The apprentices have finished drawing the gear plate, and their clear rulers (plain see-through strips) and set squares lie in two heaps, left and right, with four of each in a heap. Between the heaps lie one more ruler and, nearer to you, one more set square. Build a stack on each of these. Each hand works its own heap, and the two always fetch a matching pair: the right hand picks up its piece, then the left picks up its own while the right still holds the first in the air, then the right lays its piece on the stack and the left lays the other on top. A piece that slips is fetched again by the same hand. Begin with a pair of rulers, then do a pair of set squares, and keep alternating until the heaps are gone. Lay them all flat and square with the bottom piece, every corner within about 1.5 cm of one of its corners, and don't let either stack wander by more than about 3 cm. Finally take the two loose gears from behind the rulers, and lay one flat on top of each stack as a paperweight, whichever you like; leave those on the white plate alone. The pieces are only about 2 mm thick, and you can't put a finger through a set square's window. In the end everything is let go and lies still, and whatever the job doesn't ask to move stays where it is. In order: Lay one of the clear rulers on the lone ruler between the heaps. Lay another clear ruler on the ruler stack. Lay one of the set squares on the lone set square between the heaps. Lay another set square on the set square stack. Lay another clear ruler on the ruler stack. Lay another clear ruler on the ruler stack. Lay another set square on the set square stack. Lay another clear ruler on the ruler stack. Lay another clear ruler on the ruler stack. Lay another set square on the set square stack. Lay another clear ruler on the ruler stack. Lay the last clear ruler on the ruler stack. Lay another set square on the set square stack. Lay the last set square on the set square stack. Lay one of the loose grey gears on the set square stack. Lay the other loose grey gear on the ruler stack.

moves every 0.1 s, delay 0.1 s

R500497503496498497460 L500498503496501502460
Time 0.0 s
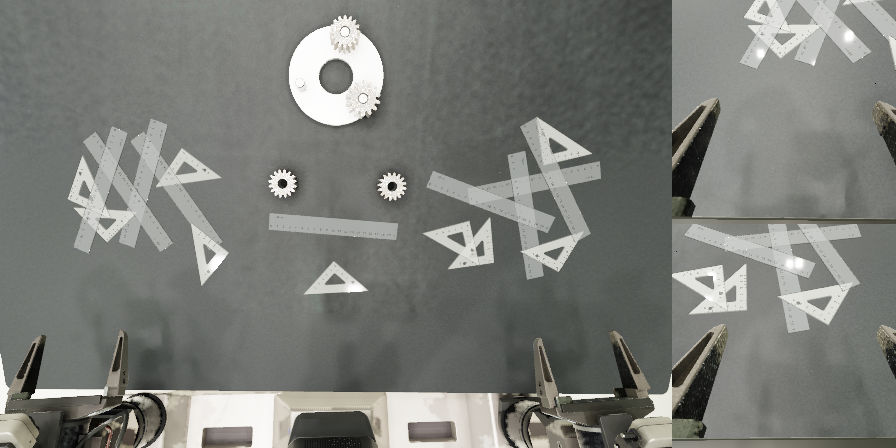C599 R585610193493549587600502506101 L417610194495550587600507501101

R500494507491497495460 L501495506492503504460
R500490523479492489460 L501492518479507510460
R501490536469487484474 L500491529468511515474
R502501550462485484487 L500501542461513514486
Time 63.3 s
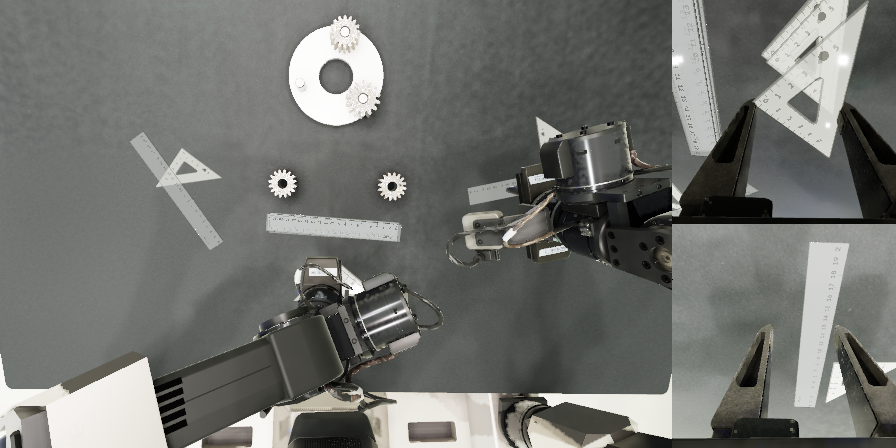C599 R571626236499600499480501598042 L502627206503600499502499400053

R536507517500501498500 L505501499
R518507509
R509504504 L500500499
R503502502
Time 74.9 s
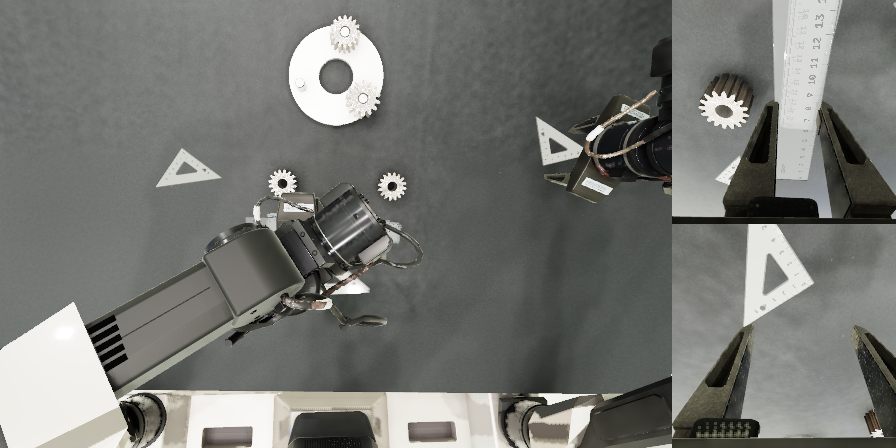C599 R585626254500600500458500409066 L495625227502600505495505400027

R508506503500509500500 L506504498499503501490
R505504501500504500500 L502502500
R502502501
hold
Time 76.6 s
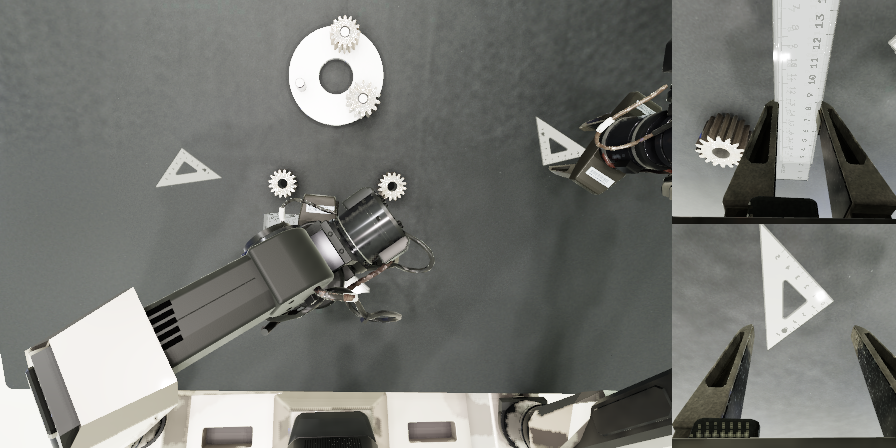C599 R589629256500600501447501415066 L499631227501600504490504401027

R501523498 L499504500
R500521497 L500503500500500500514
R500517497 L500502500500500500512
R500510498 L500501500500500500507
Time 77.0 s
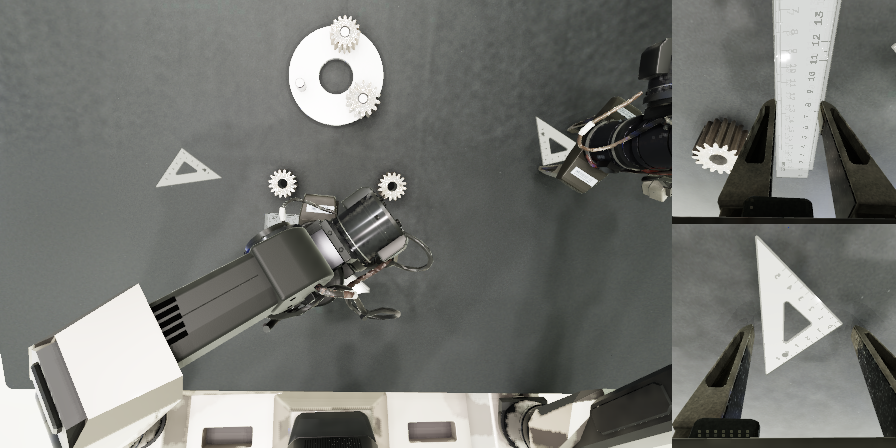C599 R589637255500600501447501415066 L499632226501600504490504401037

R500506498 L499500500
R499503499499500500474 L499494500
R499503499499500500474 L500489500
R500503498499500500485 L497484503
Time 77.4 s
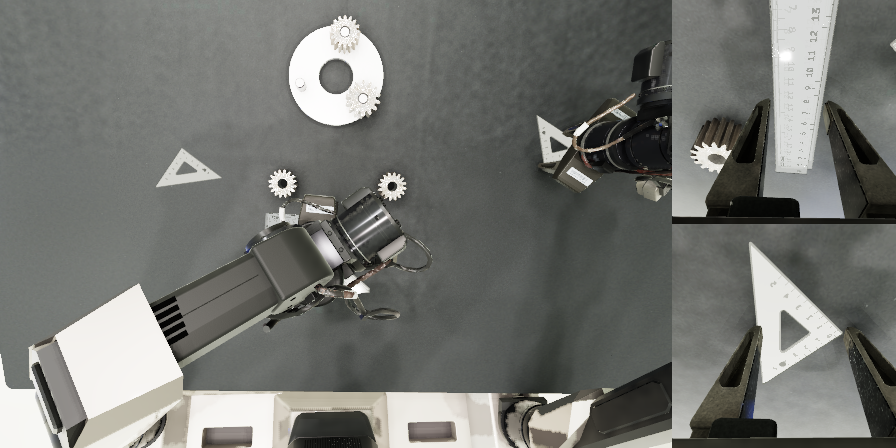C599 R589638255500600501447501415054 L498631226500600504490504401037

R500503498499500500488 L493482505501498500500
R500499498499500500488 L474485513500496500500
R500495498499500500488 L458488520500494499500
R500483499 L440493529500492500530
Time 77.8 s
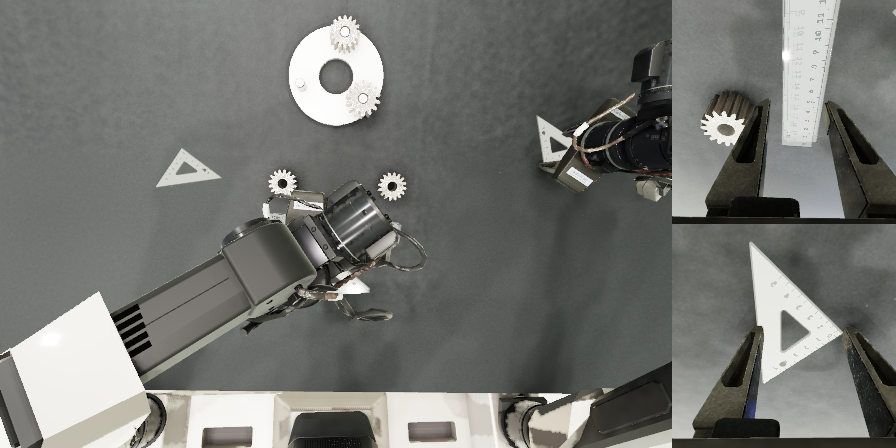C599 R589638255500600500447500415054 L490626230500600503492503400037

R500472501 L433494532500491500530
R500467503 L430498532500490501516
R500465502 L430501532500490501500
R500472502 L434504530499490501500
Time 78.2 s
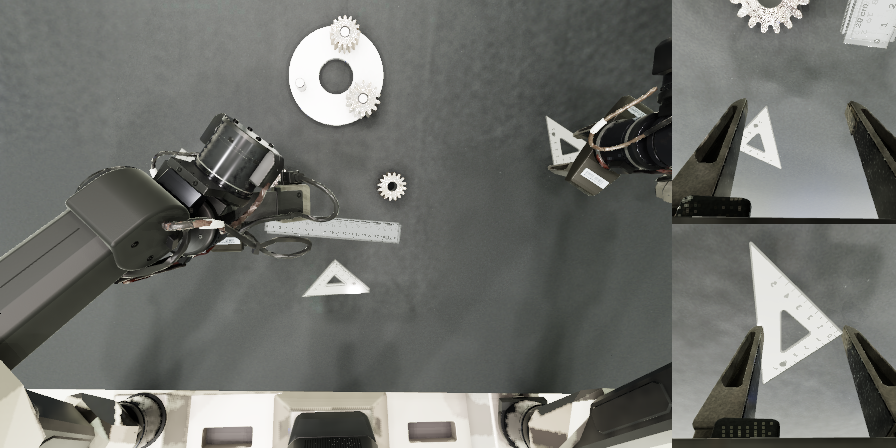C599 R589630254500600498447498415054 L468626241501600501500501400066

R501480503 L437506528499490501500
R501490502 L456506519500493501500
R501495501 L472505512501495501500
R500497500 L490503505
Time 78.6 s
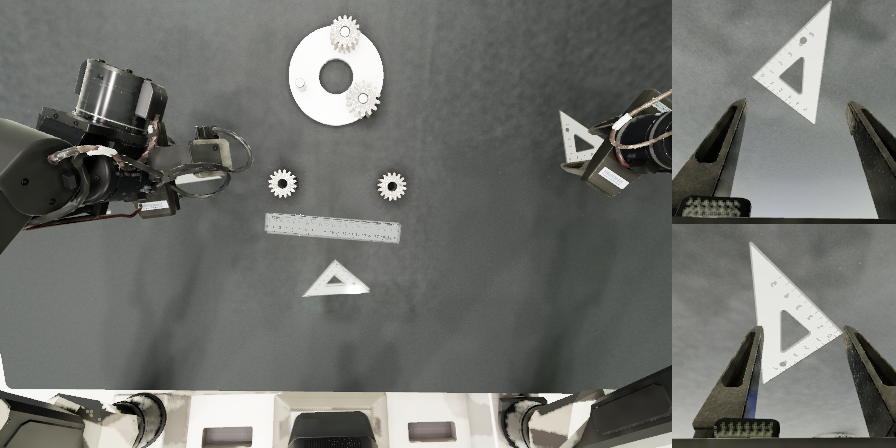C599 R589624255500600499447499415054 L447628250500600500511500401066

R500497500 L496501502
R500497500
R500497500
R500498500
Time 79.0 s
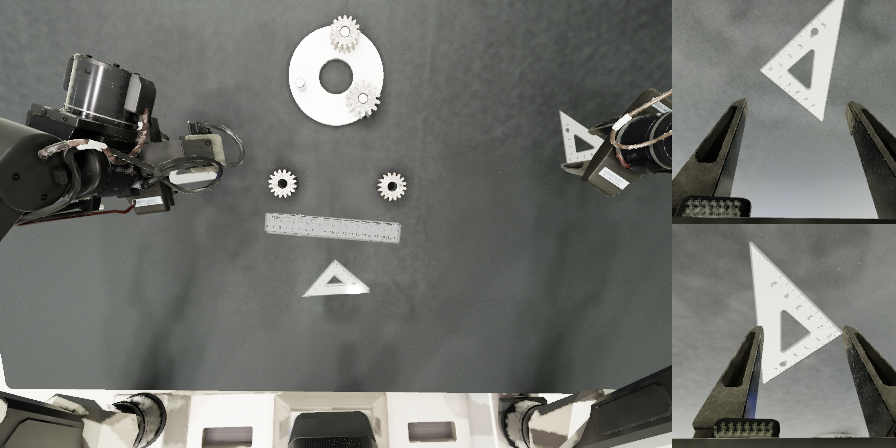C599 R589624255500600499447499415054 L446629251500600500511500401066

hold
R499498500 L500505500
R498498499500499500490 L500510500
R494499497500493500490 L499518499
R491499494500487500490 L499525499499499501500
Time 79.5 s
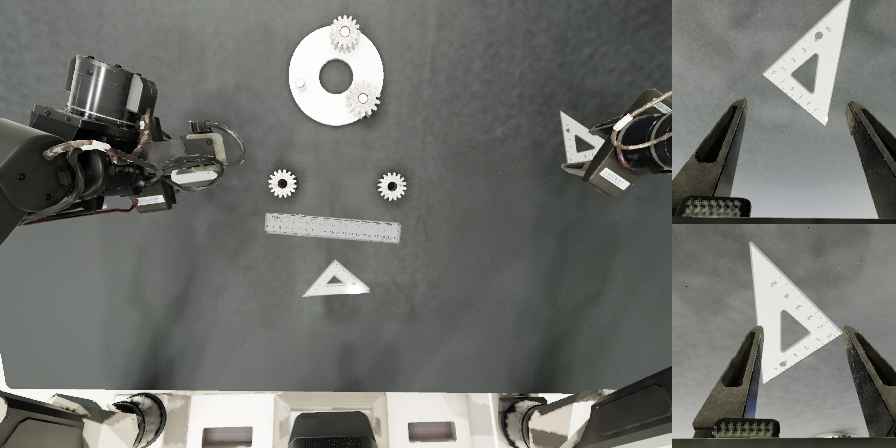C599 R589623254500600499450499414054 L446631251500600502512502401066

R482500489500478500490 L499523498
R475500485500471500490 L499519498
R465499480500462500490 L499511499
R461498477500455500490 L499506499
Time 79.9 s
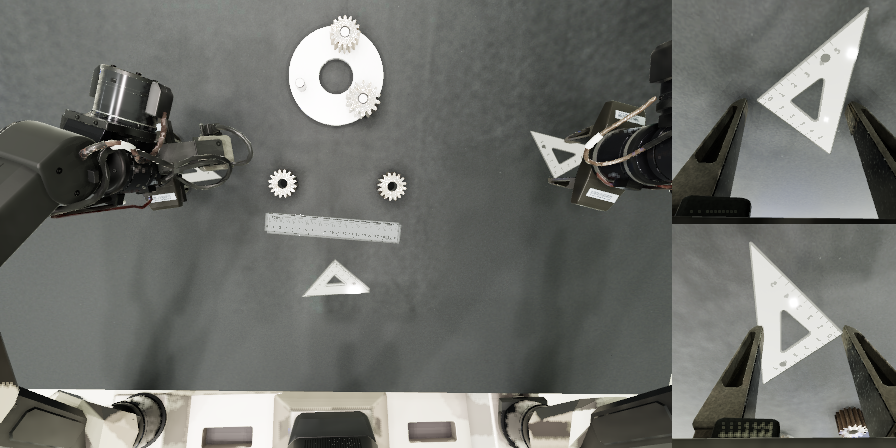C599 R581624250500600499482499402053 L446638251500600501512501401066

R455497473500448501490 L500504499499500500474
R452498471500444501490 L500504499499500500474
R450498470500443501490 L499503500500499500485
R450499470500442501490 L499503500500499500487
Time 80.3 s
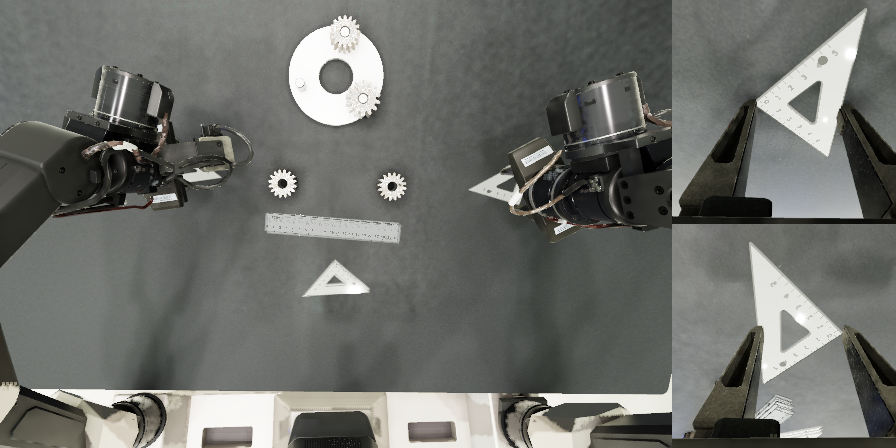C599 R564623240500600499556499417053 L446638251500600500512500401053

R450500470500442500490 L499499500500500501487
R450500469500443500490 L499495500500500501487
R449501469499442500490 L500483500
R450504469498442500490 L501472501
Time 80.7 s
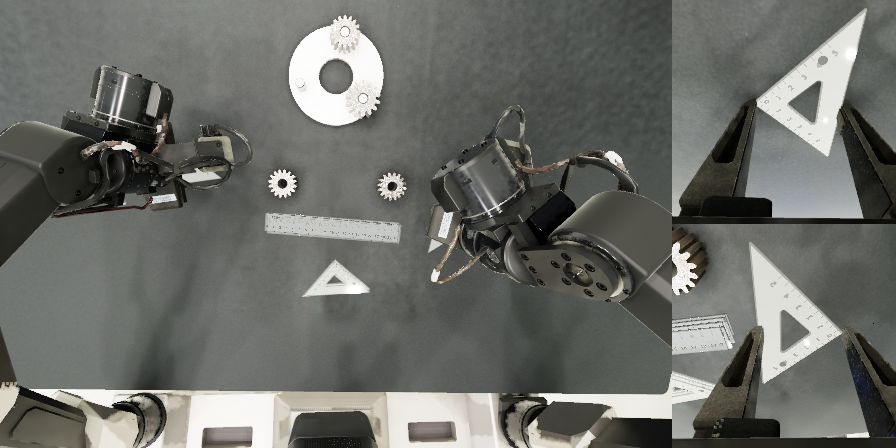C599 R542622228500600501600500499053 L445637250499600498512499401053

R449505469499442499490 L501466503
R449504469500442499490 L501464503
R450503469499443499490 L501473502
R452504470499445499490 L501482501
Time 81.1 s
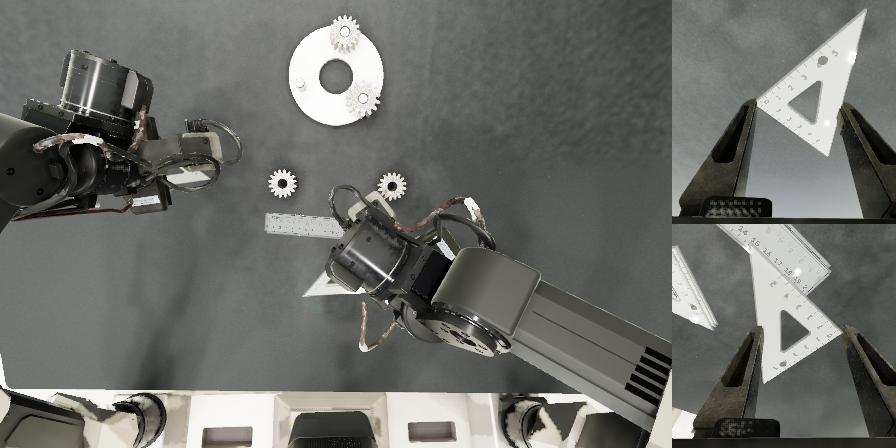C599 R523622216500600500566500575053 L445626251499600499512499401053

R457505474500452499490 L501491500
R461507476500458499490 L501496500
R470509481500468499490 L501498500
R477511485500475499490 L500498500
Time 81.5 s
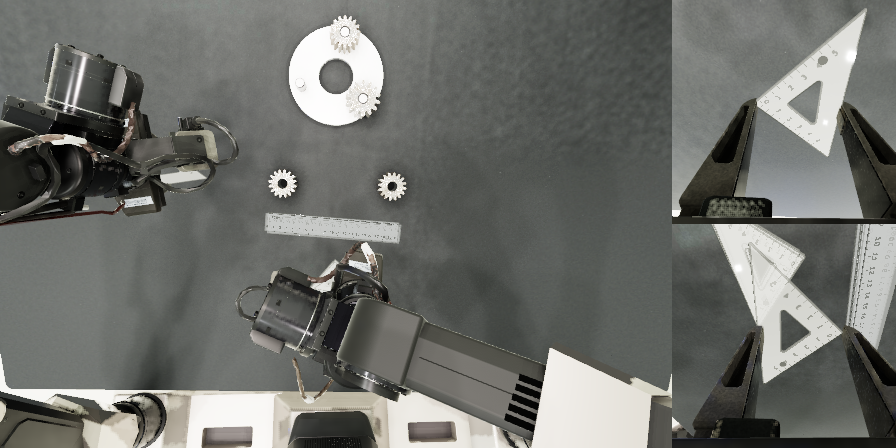C599 R508623208500600500511500599053 L445624251500600500512500401053

R485510490500484499490 L500498500
R490509494500492499490 L500498500
R495506497500496500490
R497504498
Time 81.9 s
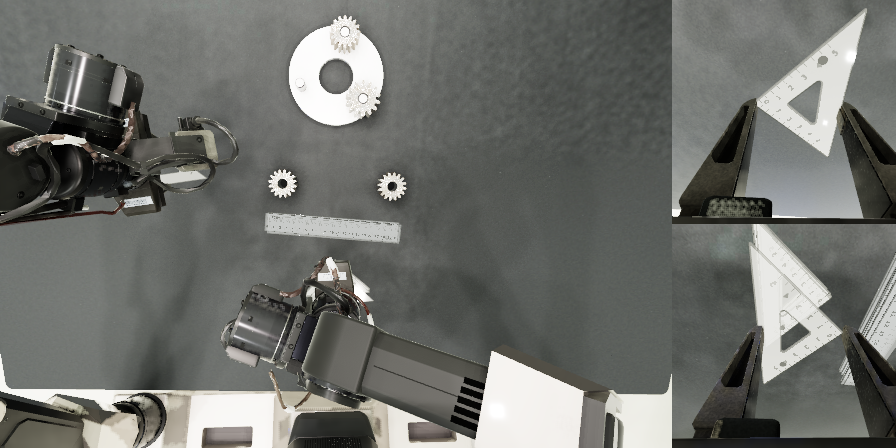C599 R504626206500600500495500600053 L445624251499600500513500401053

R499502498
R500502499
R499501499
hold
R500505499
R500509498 L501499500
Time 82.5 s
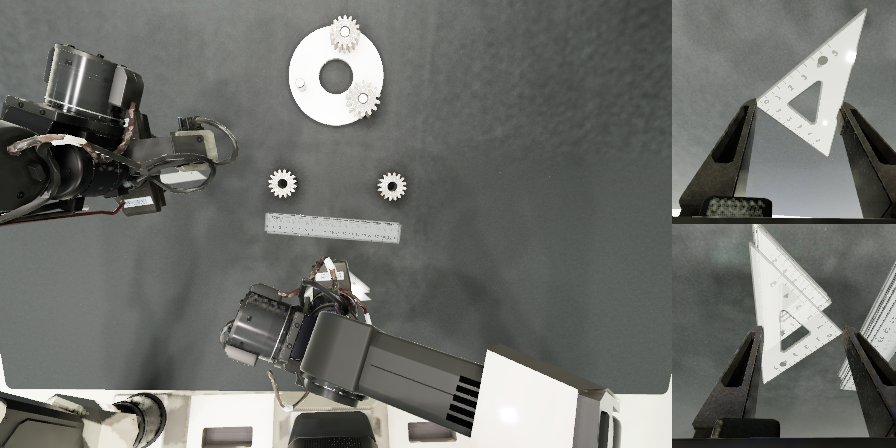C599 R504626206500600500495500600053 L445624251499600500513500401053

R501514499
R500516500
R501515501
R501512500
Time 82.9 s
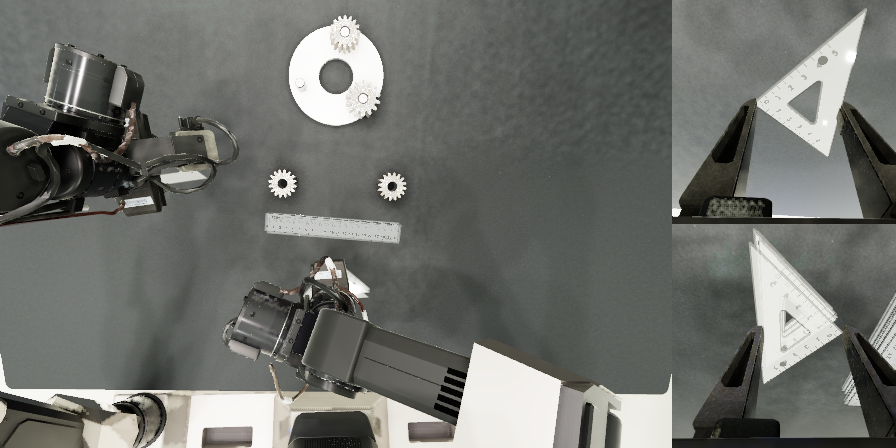C599 R503631205499600501494499600053 L446623251499600500513500401053

R501508499
R501506499
R501504500500500499514
R501503500500500499512
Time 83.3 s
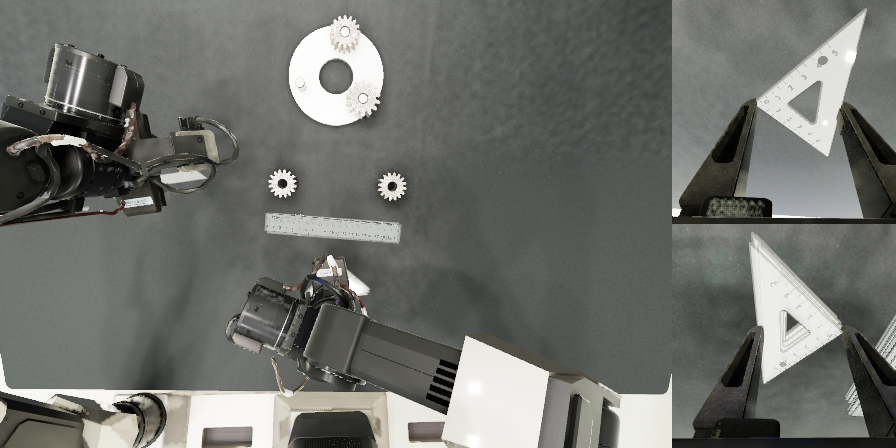C599 R504633205500600501494499600056 L446623251499600500513500401053

R500501500500500499508
hold
R500493500
R500486500
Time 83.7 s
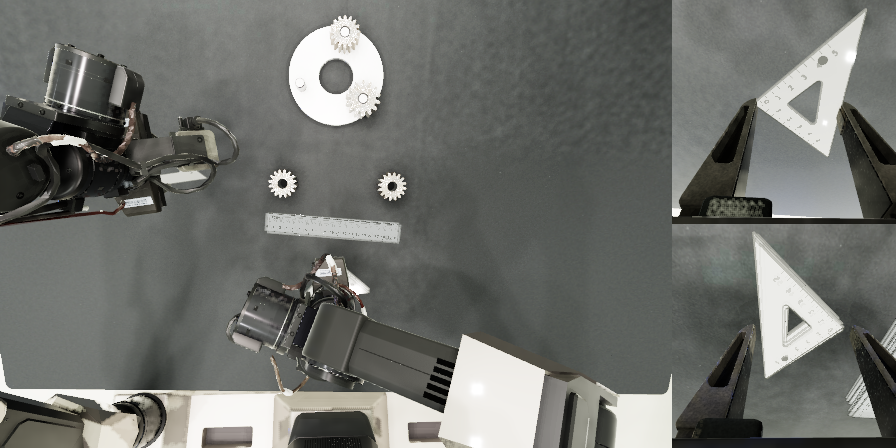C599 R504633205501600500494500600064 L446623251499600500513500401053

R503481503500498500500 L502500498
R505478506500496501500 L505500496
R521482519500488501500 L518500486
R534485530501481502500 L530500476500501499490
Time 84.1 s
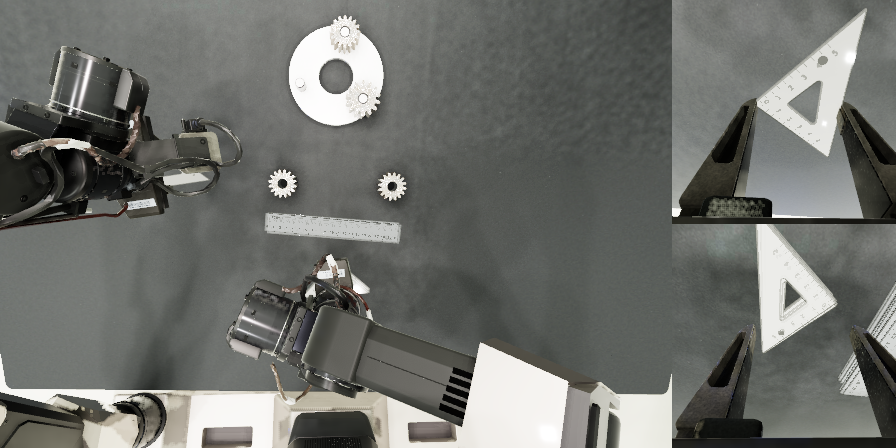C599 R506627207501600500482500598064 L448623249499600500514500401053

R551490540501477501500 L547500463500504499490
R558493544500474501500 L555499457500504499490
R561496546500474501500 L562503452499506499490
R560497546501474501500 L562508451500506499490
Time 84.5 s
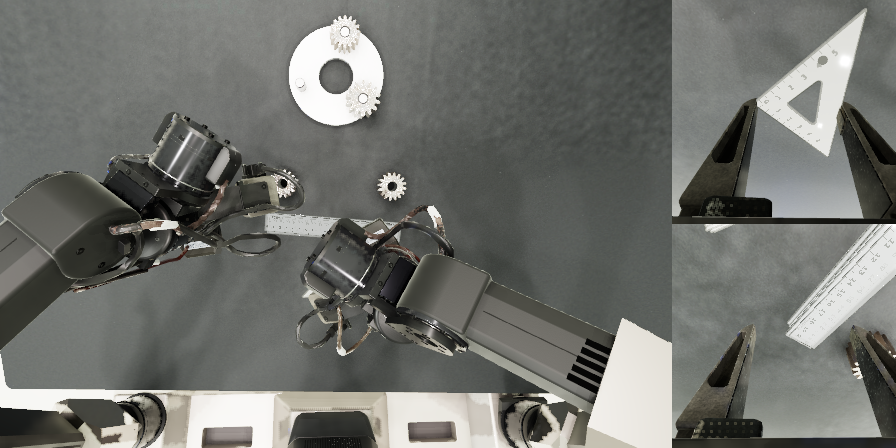C599 R525626221501600499448502585064 L465623236499600501513501401053

R559499545501475501500 L563511450499506499490
R557501543501475500500 L562513449499506500490
R543502533501483500500 L559510453499506501490
R530502524501490500500 L557507455499505500490
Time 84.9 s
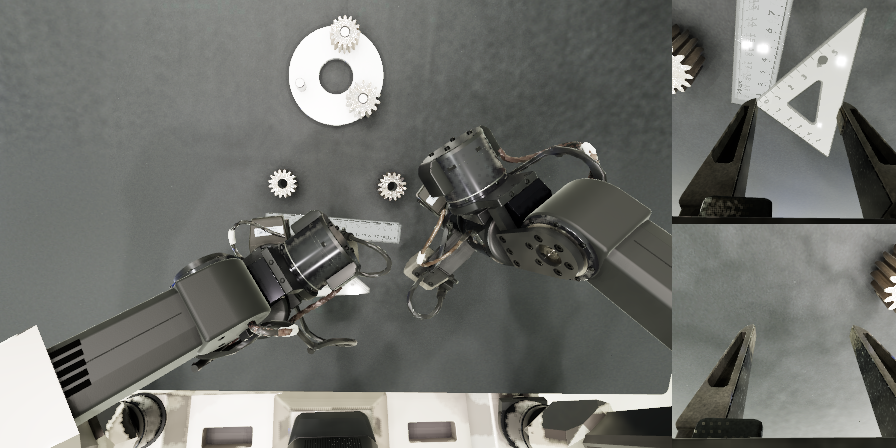C599 R549627239501600499417501556064 L491626216500600502509502400053

R515501511501494500500 L542504466499504500490
R506500504 L529503475499504501490
L515501488
L507500495
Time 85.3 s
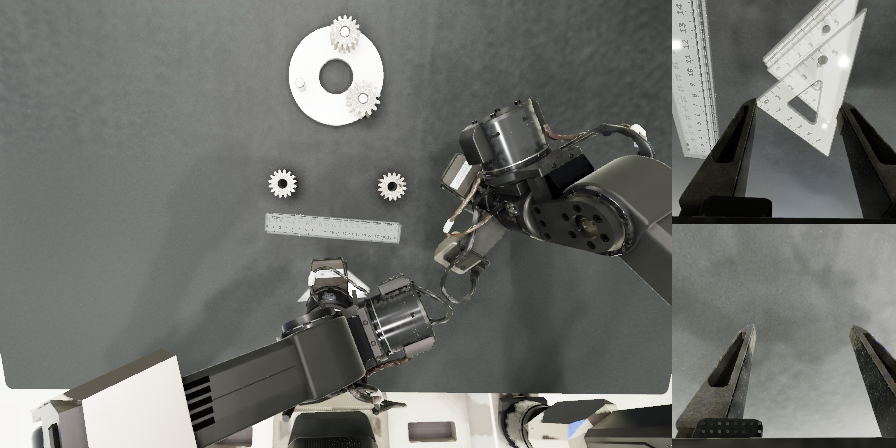C599 R552628242501600500414501551064 L504627205499600501505501400053

hold
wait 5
L500504501
R500500501 L500507501
L500512500
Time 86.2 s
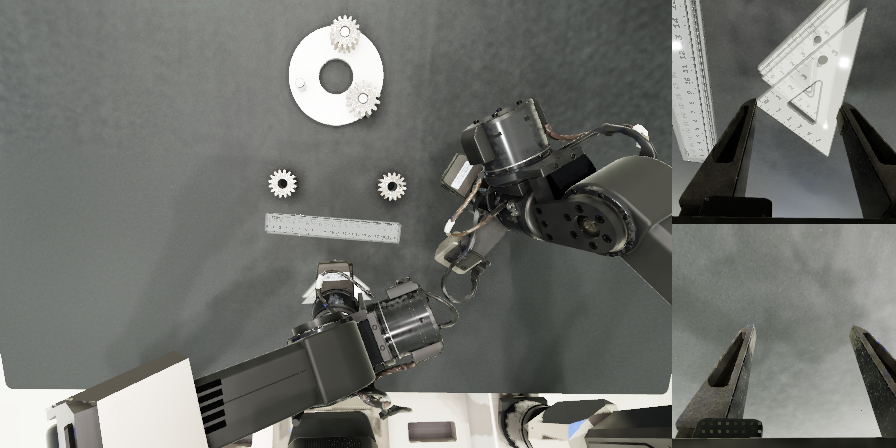C599 R552627242501600500414501551064 L505627205500600501505501400053

L498517500
L498516500
L498513499
L499508499
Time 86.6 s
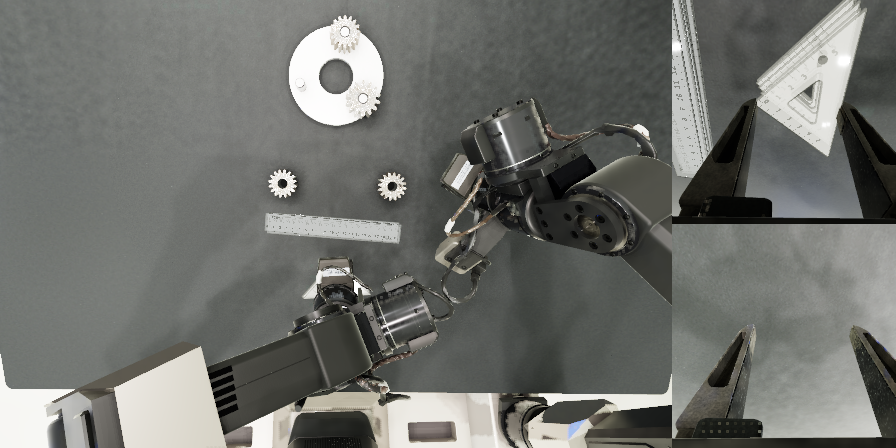C599 R552627242501600500414501551064 L505632205500600502505502400053

L498506499
L499504500500500500514
L499503500500500500511
L499501500500500500507
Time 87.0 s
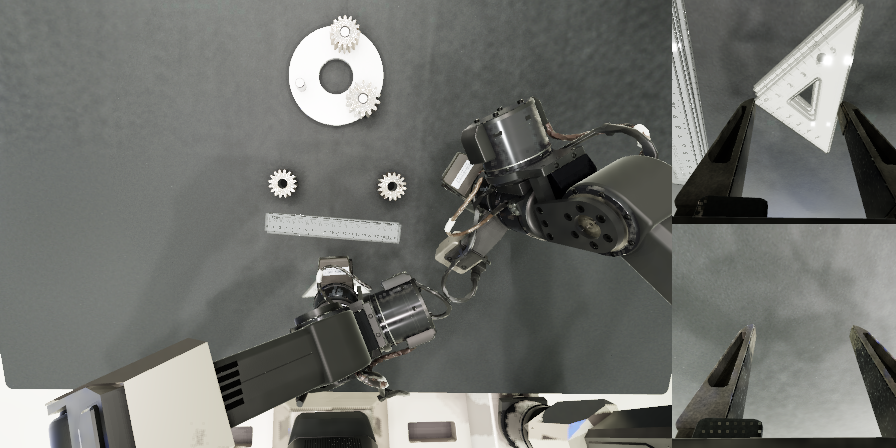C599 R552627242500600500414500551064 L504633205500600502505502400063

hold
L499494500
L499488500
R500498500 L497483505500497499500
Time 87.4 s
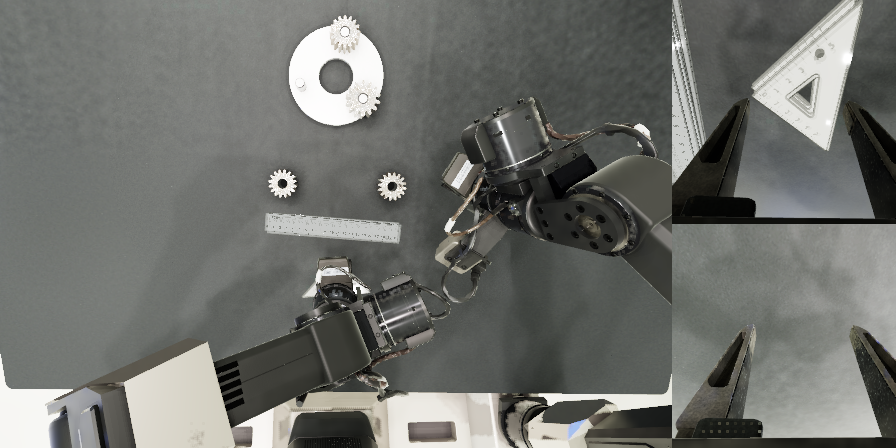C599 R552627242500600500414500551064 L504632205498600501505501400063

R500497500 L495480509500494498500
R498494500 L481486526500482498500
R497491499 L470493541500471497500
R478494500 L458496554501464497500
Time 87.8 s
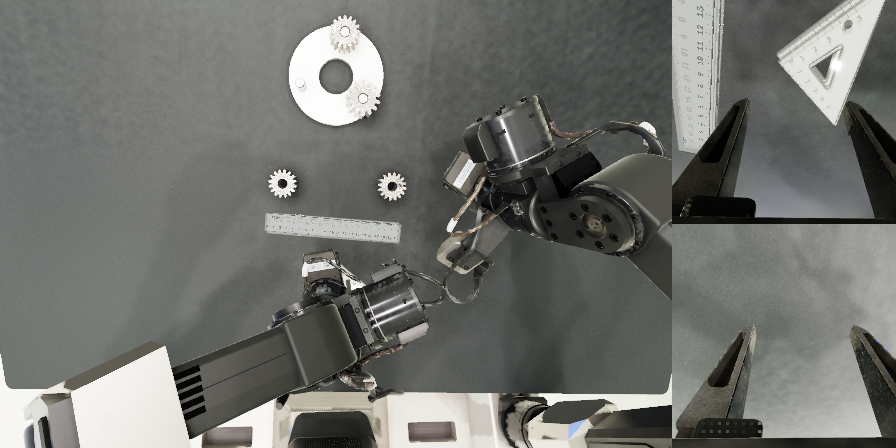C599 R552625242500600500414501551064 L498627213501600501527501404063

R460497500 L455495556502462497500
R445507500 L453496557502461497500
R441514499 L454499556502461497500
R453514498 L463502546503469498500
